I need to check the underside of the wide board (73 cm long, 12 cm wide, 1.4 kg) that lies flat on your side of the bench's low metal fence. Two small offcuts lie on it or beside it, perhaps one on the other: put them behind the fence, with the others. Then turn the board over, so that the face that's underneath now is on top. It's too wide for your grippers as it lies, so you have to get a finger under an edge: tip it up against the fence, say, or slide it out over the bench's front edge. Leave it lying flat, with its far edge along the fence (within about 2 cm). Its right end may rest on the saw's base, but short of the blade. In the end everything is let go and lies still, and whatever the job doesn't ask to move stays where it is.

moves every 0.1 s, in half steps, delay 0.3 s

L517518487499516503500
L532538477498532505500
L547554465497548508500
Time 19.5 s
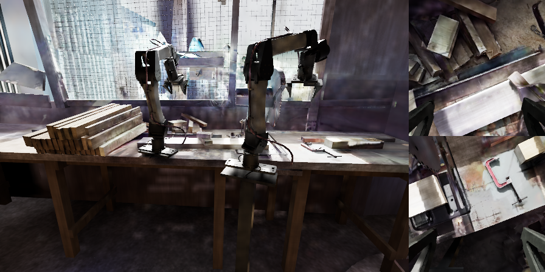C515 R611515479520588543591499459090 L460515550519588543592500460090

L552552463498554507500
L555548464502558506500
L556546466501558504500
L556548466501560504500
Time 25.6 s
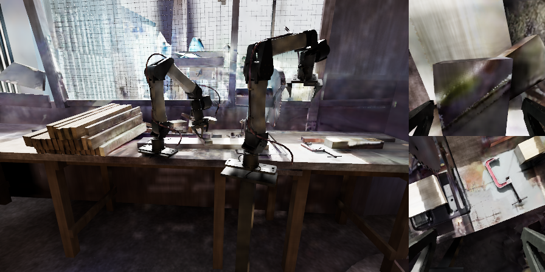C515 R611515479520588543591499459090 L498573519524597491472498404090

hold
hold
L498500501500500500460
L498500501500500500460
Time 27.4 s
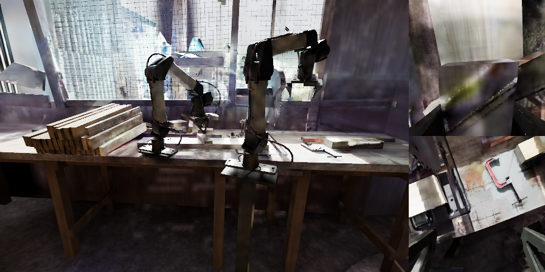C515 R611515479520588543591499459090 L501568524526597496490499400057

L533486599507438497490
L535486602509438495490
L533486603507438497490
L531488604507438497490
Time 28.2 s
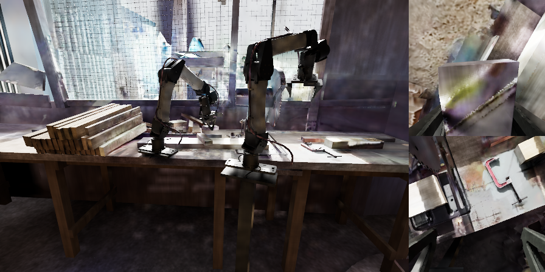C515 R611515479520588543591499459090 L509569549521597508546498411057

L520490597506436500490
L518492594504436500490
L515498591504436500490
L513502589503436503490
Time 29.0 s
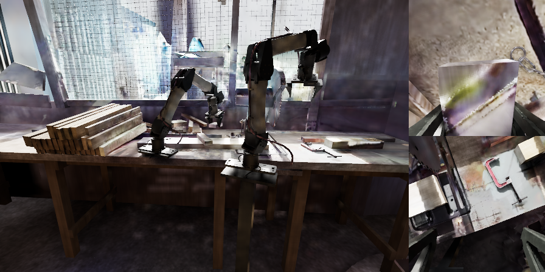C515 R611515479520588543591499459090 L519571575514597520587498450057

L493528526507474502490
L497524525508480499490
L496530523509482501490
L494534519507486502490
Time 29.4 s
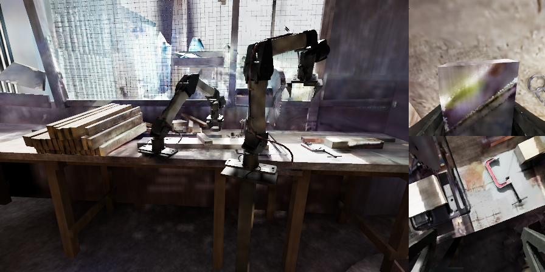C515 R611515479520588543591499459090 L519579580508598520595499468057

L494530519505488502490
L496522519507490502490
L498520518507492502490
L496520519507494502490
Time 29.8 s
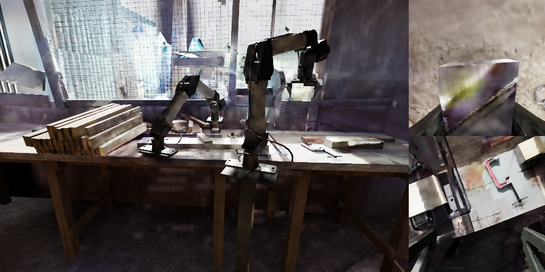C515 R611515479520588543591499459090 L519583580507598521597499474057

L496522517507494502490
L496520517505494502490
L495516515505496502490
L497510516505496502490
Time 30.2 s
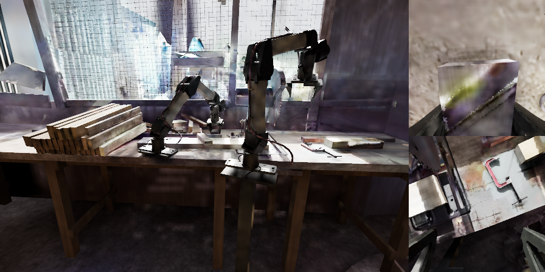C515 R611515479520588543591499459090 L519585581507597521597498476057

L496510517506496504490
L495510515506496504490
L495510515506496504490
L497510514505496502490
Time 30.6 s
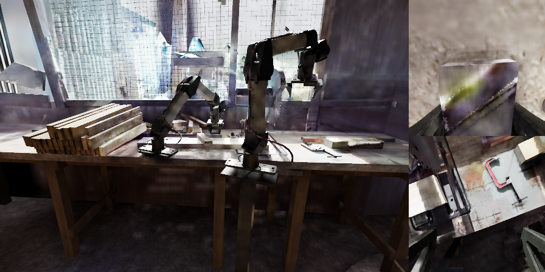C515 R611515479520588543591499459090 L519586581507597522597498476057

L497508510
L496508506
L497508503
L496506501
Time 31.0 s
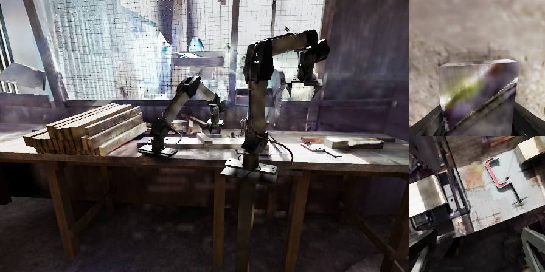C515 R611515479520588543591499459090 L519587582506597524597499477057

L497506499
L497506499
L497506499
L497504499498500501535
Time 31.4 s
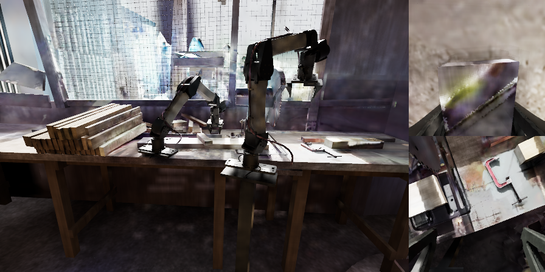C515 R611515479520588543591499459090 L519587583506597525597500478057

L497504499498500501535
L497496499498500501529
L493490494
L493444492
L495398491
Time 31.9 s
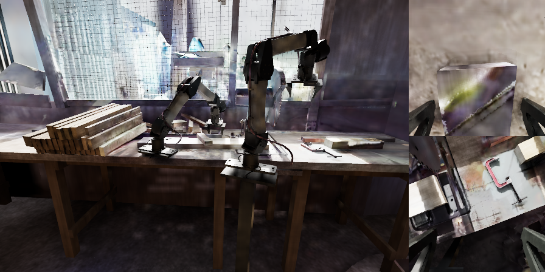C515 R611515479520588543591499459090 L519587583506596526597500478089

L490370463498492501500
L488360434501486497500
L476388402499482498500
L478410391501482497500
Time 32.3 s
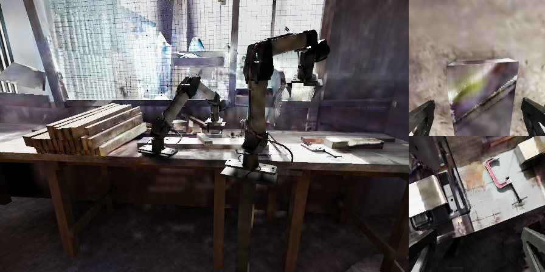C515 R611515479520588543591499459090 L518583583504597524598501479089

L485434392505480496500
L493450426507484495500
L492454434508482493500
L490452435512480491500
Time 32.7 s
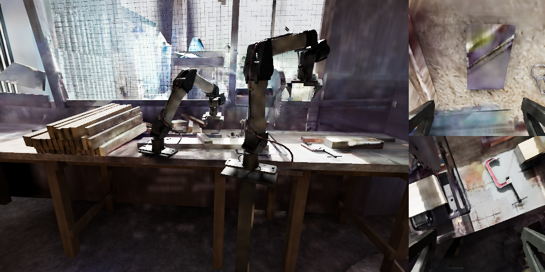C515 R611515479520588543591499459090 L514572571500598521599502488089

L482452419512478491500
L494448438512486491500
L494450440511484489500
L489456438511482489500
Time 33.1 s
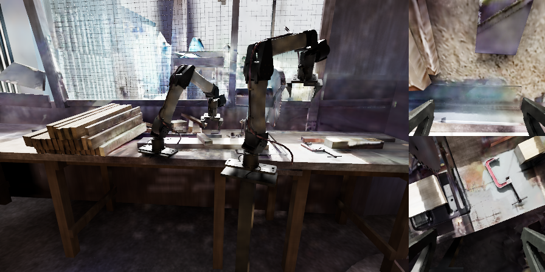C515 R611515479520588543591499459090 L510573559496598520600505497089

L477464417510478492500
L486462435510484492500
L487462438509482490500
L481466434510480492500
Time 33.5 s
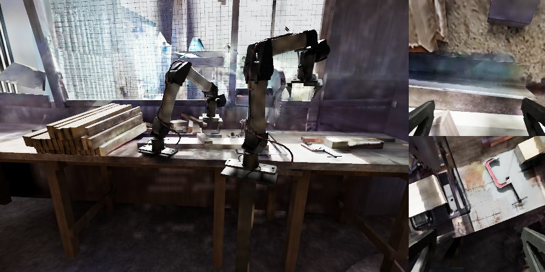C515 R611515479520588543591499459090 L507572548495598521600504506089

L472470421508480493500
L479468433508484493500
L481468445508484493500
L480470454507486495500
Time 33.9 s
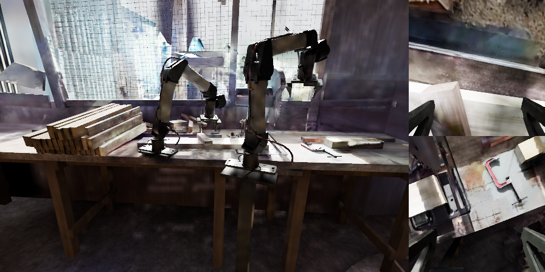C515 R611515479520588543591499459090 L504572538493597522599504515089

L480474452505488496500
L481472456505490496500
L481472462505492496500
L482474468503494497500
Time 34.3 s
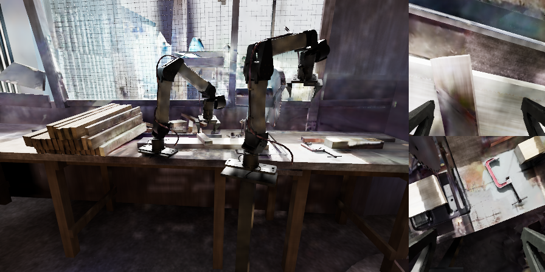C515 R611515479520588543591499459090 L502571529493597523598502522089

L482474470503494497500
L482476470
L482476470
L482476470504498499500
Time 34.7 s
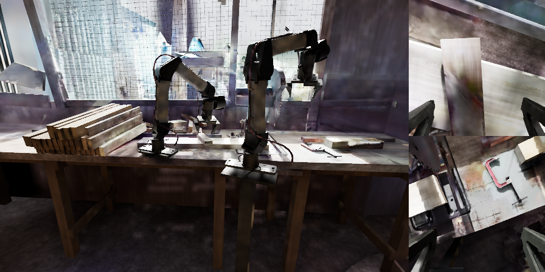C515 R611515479520588543591499459090 L500571525492597523596501527089

L484476476
L487476482
L486474486
L487474488
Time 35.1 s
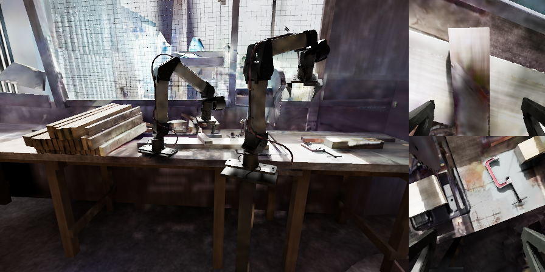C515 R611515479520588543591499459090 L499571522492597523596501529089

L489474487
L490478491
L493488494
L495498498
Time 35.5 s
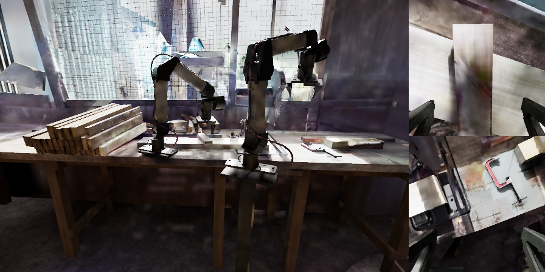C515 R611515479520588543591499459090 L499570521492597523595501530089

hold
hold
hold
hold
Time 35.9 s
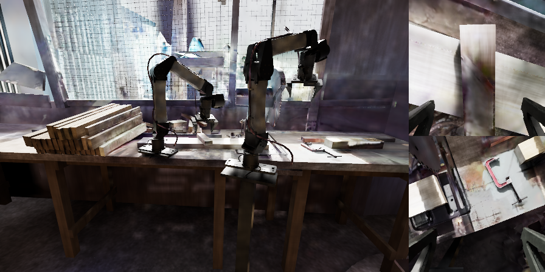C515 R611515479520588543591499459090 L498568520492597524596500529089

L503518501
L502532499
L504536500
L510534503
L515532505
L513532506
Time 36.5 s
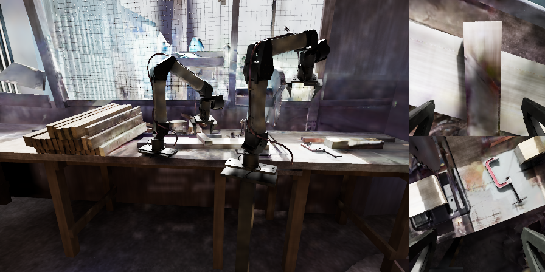C515 R611515479520588543591499459090 L496570520491597524596502529089

L511530507
L511526507
L510526505
L510526505
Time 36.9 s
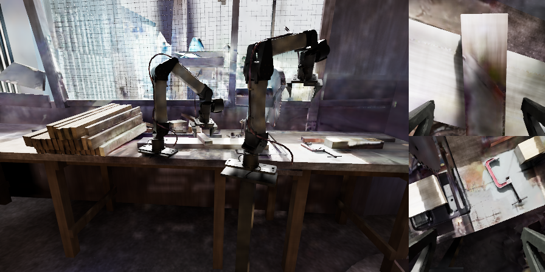C515 R611515479520588543591499459090 L496574520491597524596501529089

L508524505
L508518505
L508512505
L508510503
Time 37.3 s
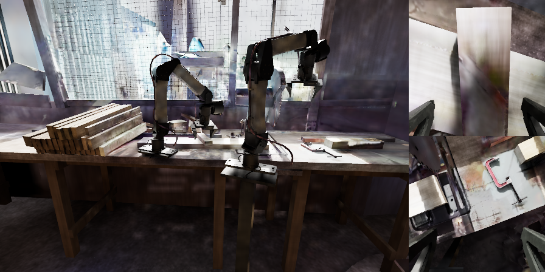C515 R611515479520588543591499459090 L497577520492597524596501529089

L506510504
L503508503
L503504501
hold
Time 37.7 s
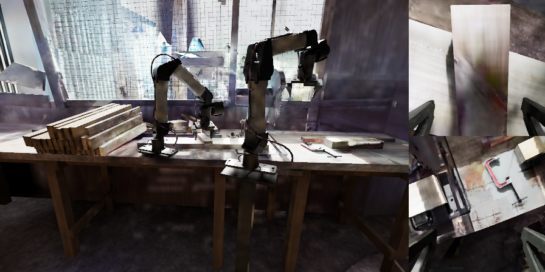C515 R611515479520588543591499459090 L497578520492597524596500529089

hold
hold
hold
R477518500505512509500 L500500500500500500460
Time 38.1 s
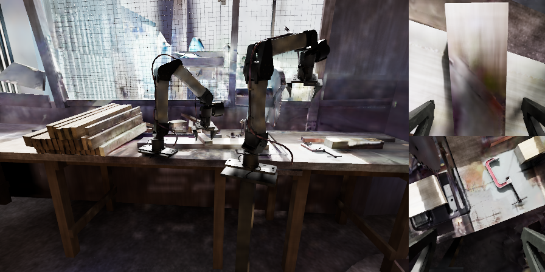C515 R611515479520588543591499459090 L498579520493597525596500529089

R453538501511524517500 L498500501500500500460
R455534500511524517500 L500500500500500500460
R449526507515530516500 L498500501500500500460
R449528513520534518500 L498500501500500500460
R455528511517528517500 L498500501500500500460
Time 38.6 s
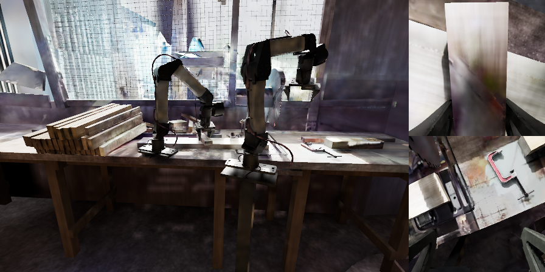C515 R607520477518589542588505453090 L498579520493597525596500529047

R452530510518532519500 L499500498500500500460
R452532514520536520500
R457528512517528517500
R453528511518532519500 L503472507498504501490
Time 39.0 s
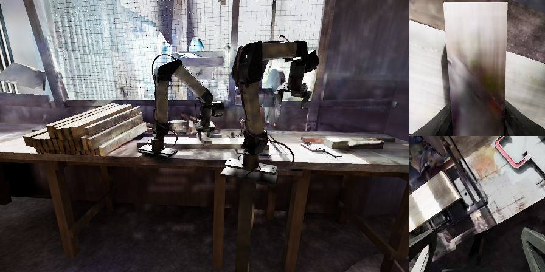C515 R599525477516588544580515441090 L498579520493597525596500529042

R454530513520534520500 L506444517500506500490
R457530512518528519500 L508440516500506500490
R459526511518530519500 L523442543501516497490
R463526514517532517500 L528454562501524497490
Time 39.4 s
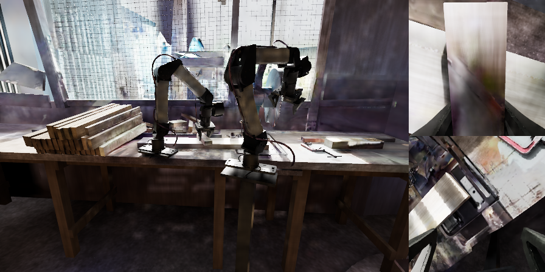C515 R591531477515587547568525432090 L498579520492597524596501528042

R458532514516530520500 L531462570499528498490
R459534511516532520500 L537476576499534498490
R464532513516534520500 L541486574497540499490
R464536513516534520500 L544488577497540497490
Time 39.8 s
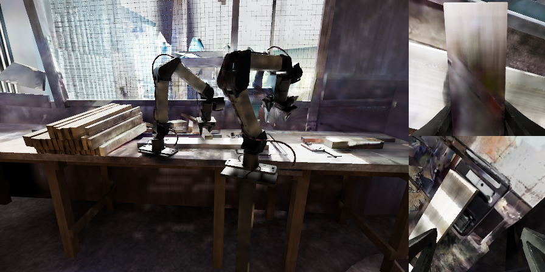C515 R582537478513585551556536425090 L500572527494596525597500523042

R469536514516534520500 L552486585498540494490
R473538514515536518500 L555484588500540494490
R476538516515536518500 L556484586502538493490
R479540519515538518500 L552486587501534491490
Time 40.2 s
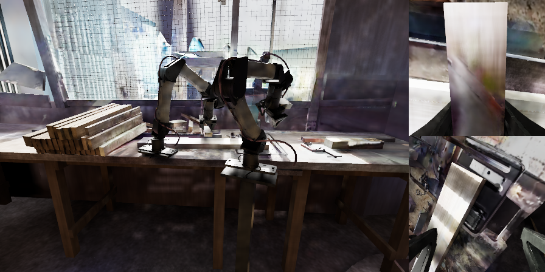C515 R574544479511583554541546421090 L503572538494597524600504509042

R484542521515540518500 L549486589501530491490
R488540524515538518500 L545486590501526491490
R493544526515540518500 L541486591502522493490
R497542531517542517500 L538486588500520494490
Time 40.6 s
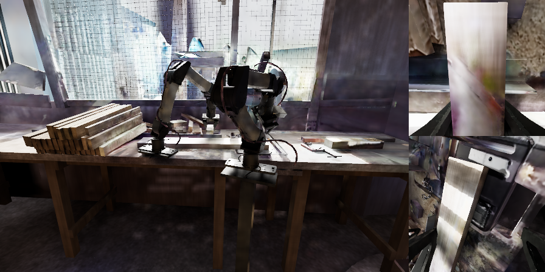C515 R568551480511581558525555420090 L509572551498597524600504494042

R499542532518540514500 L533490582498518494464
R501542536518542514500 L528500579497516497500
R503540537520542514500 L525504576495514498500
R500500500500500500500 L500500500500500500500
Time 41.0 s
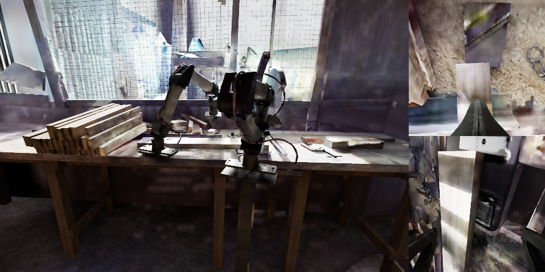C515 R563560483509580560506560420090 L514570567502596526599502486000

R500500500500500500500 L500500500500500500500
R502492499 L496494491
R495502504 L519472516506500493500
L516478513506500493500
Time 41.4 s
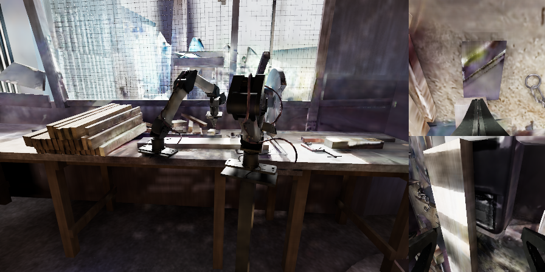C515 R560567485510579561494562421090 L515573575501597525599503484000

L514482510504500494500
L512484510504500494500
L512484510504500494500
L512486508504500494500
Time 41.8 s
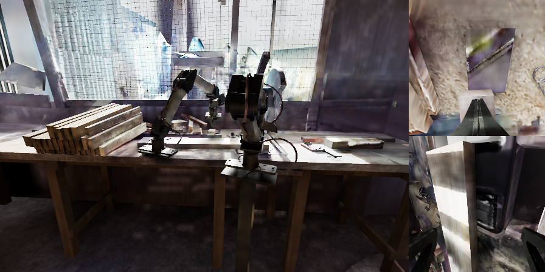C515 R560566485510579561495562421090 L514573575500597524599504484000

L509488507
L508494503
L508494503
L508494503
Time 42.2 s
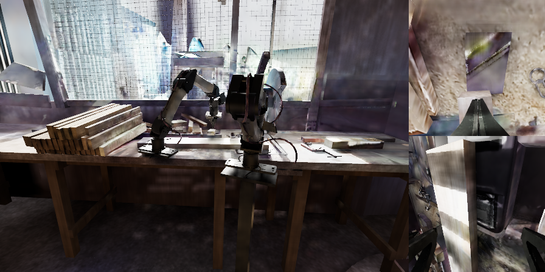C515 R560566485509579561495562421090 L515572575501597525599503484000

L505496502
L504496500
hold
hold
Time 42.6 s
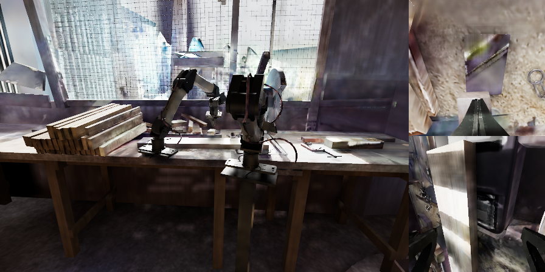C515 R560566485510578561495562422090 L515572576502597526599503484000

hold
L500492489496500500540
L499484481494498500540
L493478458485496501540
L485474433479494501540
L479476410475494501540
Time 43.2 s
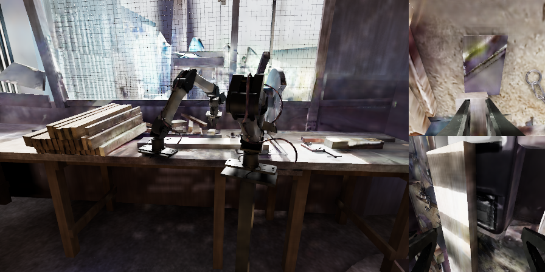C515 R560566485510578561495562422090 L516571576503597526599501484027

L476478402473494502524
L477490417477494502508
L477512428480494503500
L476526436482494505500
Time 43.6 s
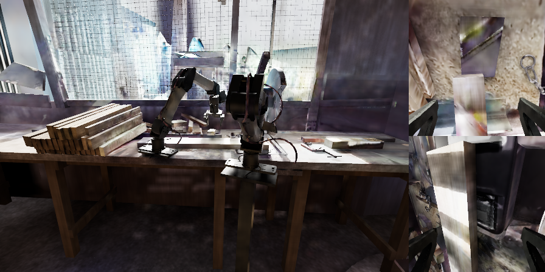C515 R560566485510578561495562422090 L516568568504598519599499486085

L480524448485496506500
L489522466493498503500
L494520479
L491524482
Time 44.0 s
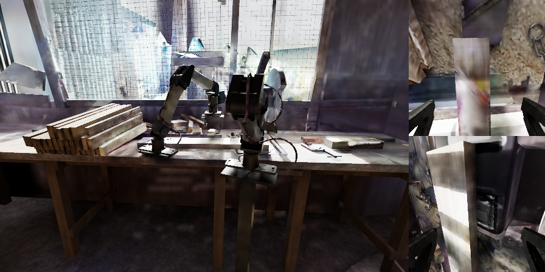C515 R560566485510578561495562422090 L513569558502600510599499489089

L492522486
L493518488
L494516489
L493518488
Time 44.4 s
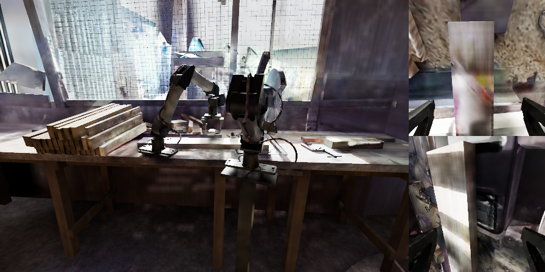C515 R560566485510578561495562422090 L513572556502600508599499490089

L493520488
L491518486
L491512488
L491510488
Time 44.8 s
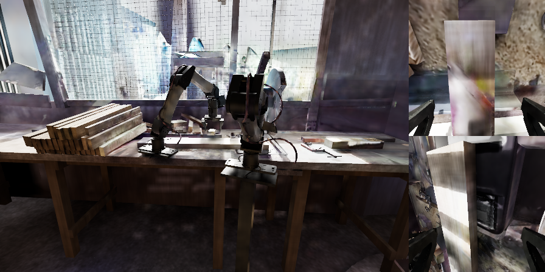C515 R560566485510578561495562422090 L513575556502600509599498490089

L491508488
L491508486495500504500
L491508486495500504500
L491508486
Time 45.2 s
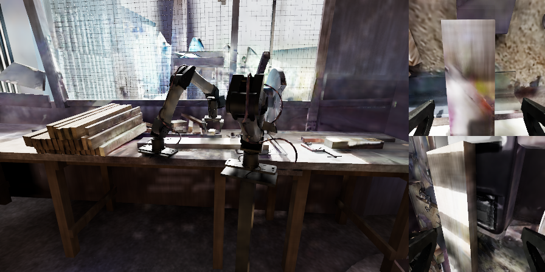C515 R560566485510578561495562422090 L513575556503600509599498490089

L492506490
L493502494
L497498497
hold
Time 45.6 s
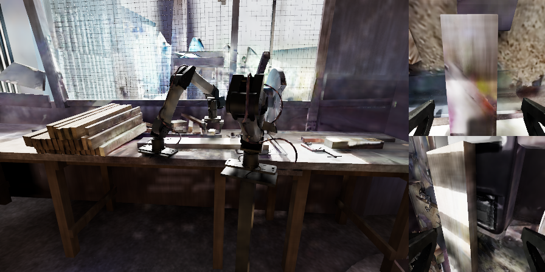C515 R560566485510578561495562422090 L513576555502600508599499490089

hold
R505504507505508502500 L496500500498502501460
R508508514508516503500 L494500500499502503460
R512512521513524506500 L494500500499502503460
R517506528517530504500 L492500501501502502460
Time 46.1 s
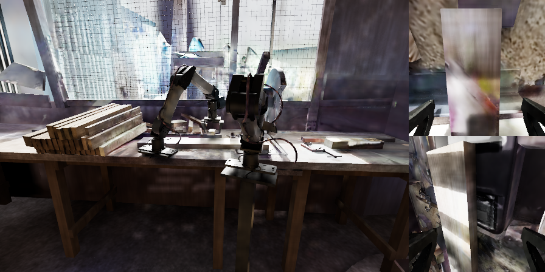C515 R560567485510578561495562422090 L512577555502600508599499490080

R518498525516526503500 L494500502501502502460
R517490521513518499500 L494500502501502502460
R516486515510512498500 L500478522509506501460
R512488510507506497500 L505454541516512498490
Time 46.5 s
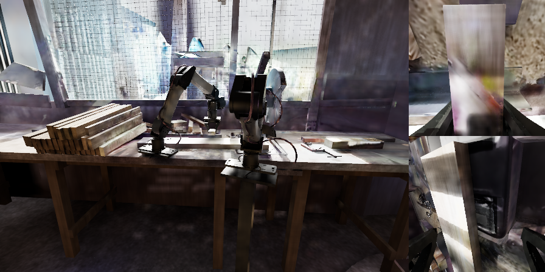C515 R560570487513578562486563424090 L512577554501600507599499490043

R509490507506504498500 L505454541516510498490
R507492506506504498500 L517458566518510497490
R506494504 L520470587518508497490
R505496502 L523482605519508499490
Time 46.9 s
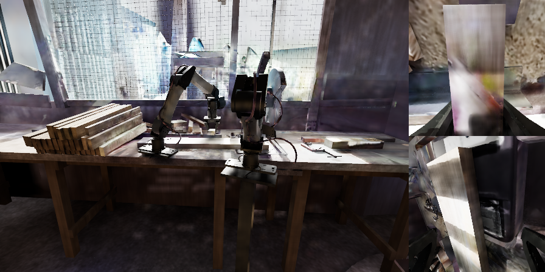C515 R561570488515575564483566427090 L512576555501600508599500487043

L510506584513506501490
L506522577510506505490
L511524579510508505490
L521516595514508503490
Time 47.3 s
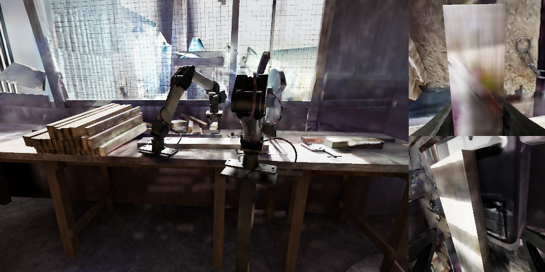C515 R562569489517574565482567428090 L517568565506598517599497483043

L515512584513506501490
L504526561508504503490
L497540542506504504490
L499548537506502504490
